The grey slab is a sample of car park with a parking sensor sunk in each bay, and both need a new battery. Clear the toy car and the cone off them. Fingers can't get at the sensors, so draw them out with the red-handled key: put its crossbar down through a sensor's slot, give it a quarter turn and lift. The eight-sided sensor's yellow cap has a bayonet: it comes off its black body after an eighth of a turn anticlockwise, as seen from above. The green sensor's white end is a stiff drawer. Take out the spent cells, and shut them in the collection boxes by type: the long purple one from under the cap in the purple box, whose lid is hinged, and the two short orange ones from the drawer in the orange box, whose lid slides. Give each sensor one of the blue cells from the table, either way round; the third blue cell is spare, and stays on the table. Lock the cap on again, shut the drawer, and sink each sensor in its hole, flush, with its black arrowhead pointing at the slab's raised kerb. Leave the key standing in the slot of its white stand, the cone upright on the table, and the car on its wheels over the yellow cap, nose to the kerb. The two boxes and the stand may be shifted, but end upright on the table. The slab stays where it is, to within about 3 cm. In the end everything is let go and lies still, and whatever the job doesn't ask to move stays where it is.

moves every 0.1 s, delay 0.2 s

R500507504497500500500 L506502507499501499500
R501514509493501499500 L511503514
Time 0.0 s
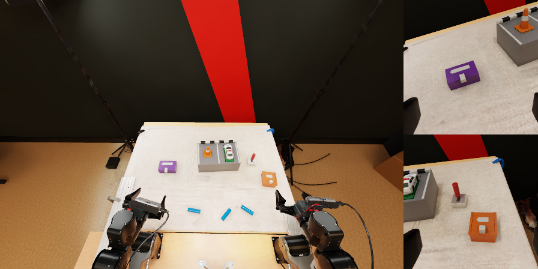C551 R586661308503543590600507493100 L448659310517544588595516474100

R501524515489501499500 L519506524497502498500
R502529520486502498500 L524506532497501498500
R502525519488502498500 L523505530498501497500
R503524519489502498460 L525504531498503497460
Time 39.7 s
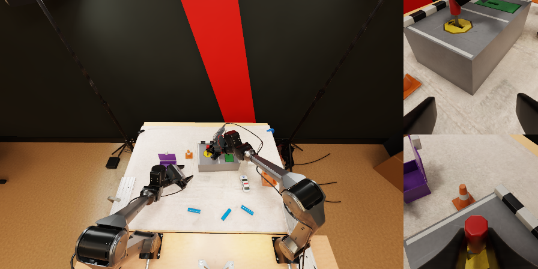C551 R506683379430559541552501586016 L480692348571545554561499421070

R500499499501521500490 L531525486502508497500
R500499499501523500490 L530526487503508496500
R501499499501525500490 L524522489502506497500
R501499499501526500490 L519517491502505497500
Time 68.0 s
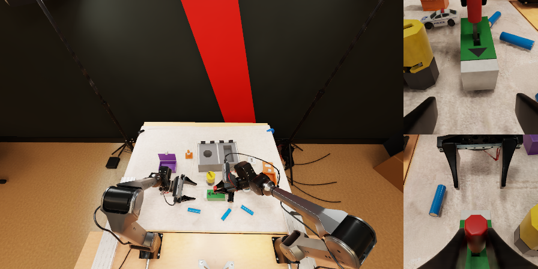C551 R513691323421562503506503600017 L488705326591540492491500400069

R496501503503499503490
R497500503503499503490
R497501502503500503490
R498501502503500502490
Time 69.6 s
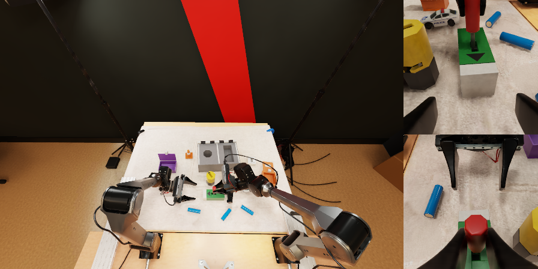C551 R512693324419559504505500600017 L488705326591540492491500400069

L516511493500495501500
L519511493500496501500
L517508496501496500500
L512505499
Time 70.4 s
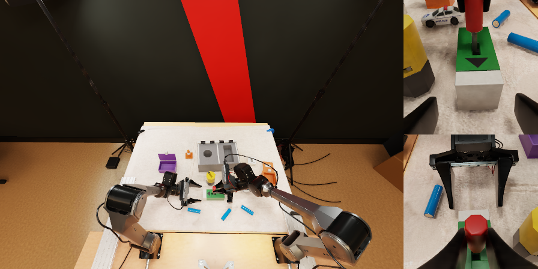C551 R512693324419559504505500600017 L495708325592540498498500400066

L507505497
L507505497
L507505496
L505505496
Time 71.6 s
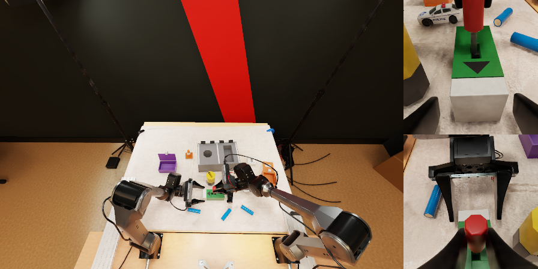C551 R512693324419559504505500600017 L499711325592540498498500400065

hold
hold
hold
L500500500500500500460
L500500500500500500460
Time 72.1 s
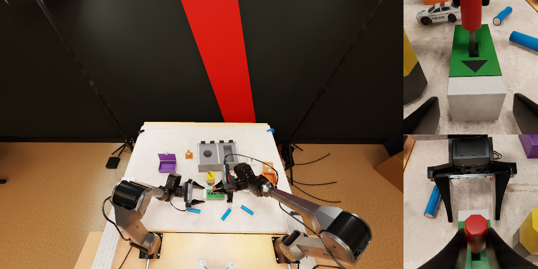C551 R512693324419559504505500600017 L499711324591541498498500400065

L500500500500500500460
L500500500500500500460
L500500500500500500460
L500500500500500500460
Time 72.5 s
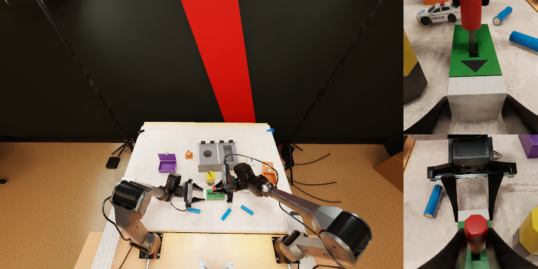C551 R512693324419559504505500600017 L499711324591541498498500400044

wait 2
R500500500501505500490
R499500499502510500490
R499500499502517500490
R499499498502521501490
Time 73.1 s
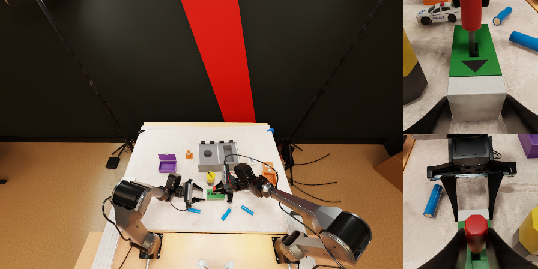C551 R512693324420559506507499600017 L499711324591541498498500400044

R499499499501524501490
R500499500500525502490
R501499500499526502490
R501499500499526502490
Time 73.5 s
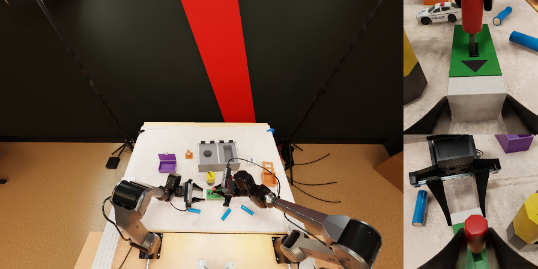C551 R511693324423559525528496596017 L499711324591541498498500400044

R502500500499526502490
R502500500499526502490
R503500500499526502490
R504500500499526502490
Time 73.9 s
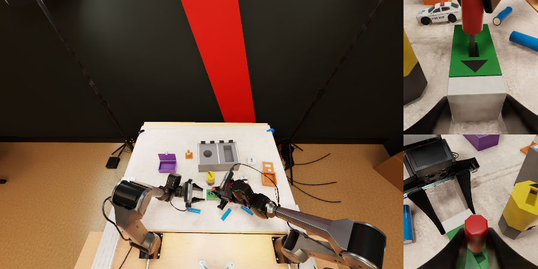C551 R511693324433559545553496584017 L499711324591541498498500400044

R504500500499526502490
R504501500499526502490
R504502501498526503490
R503501501498525504490
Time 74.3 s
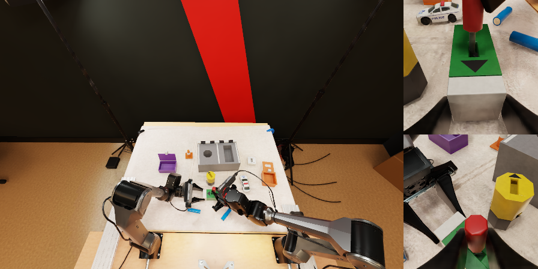C551 R512693324447558562574496567017 L499711324591541498498500400044

R503500501498525505490
R503500500498525505490
R504500500498526505490
R504500500498526505490
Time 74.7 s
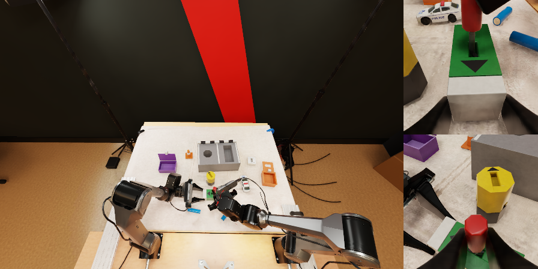C551 R512693324464556574590499544017 L499711324591541498498500400044

R504501500498525505490
R504501500499525505490
R505500500498522507490
R507501500498519509490
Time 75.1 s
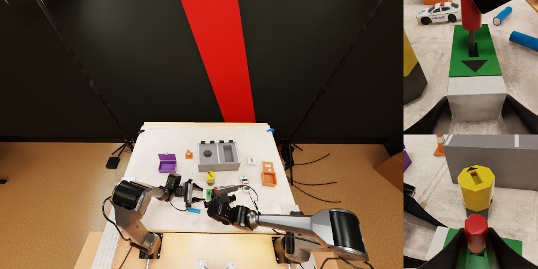C551 R513693324482556581598505518016 L499711324591541498498500400044

R507501500498512512490
R507500500499506513490
R503500499500502509490
R499499500500501506490
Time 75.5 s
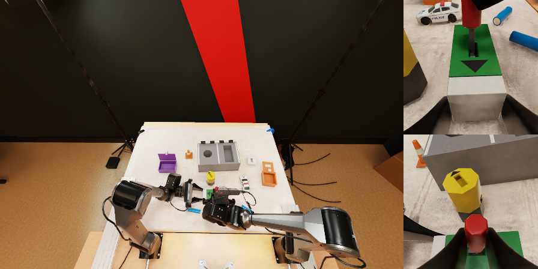C551 R514693324491556583599516500017 L499711324591541498498500400044

R497497500499501503490
R495496500499501503490
R495492500
R496489499
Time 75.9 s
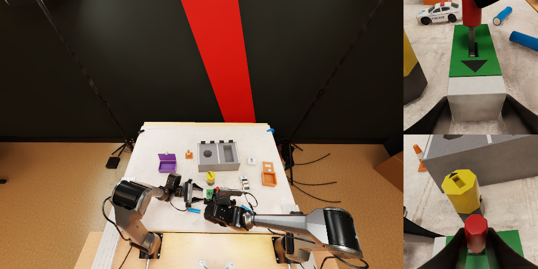C551 R514693324490555583598520499017 L499711324591541498498500400044

R498489499500501500490
R497487499
R498486500500501500490
R498486500
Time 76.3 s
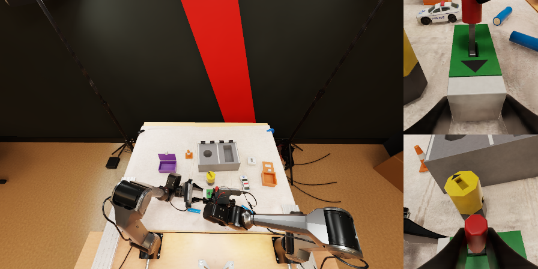C551 R514692324490556583598520499017 L499711324591541498498500400044

R499487500501501500490
R499488499
R500490499
R500492499
